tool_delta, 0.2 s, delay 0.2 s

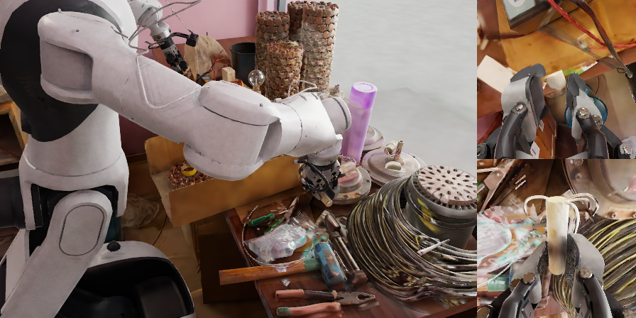R 201 623 755, 15 96 25, 90 -23 36, 17. L -238 626 1550, 40 92 -2, -5 0 -100, 20. Camera 720, 0 57 82, 100 1 0

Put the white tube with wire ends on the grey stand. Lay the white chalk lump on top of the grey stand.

R501500497500500500483 L505500496500501500480
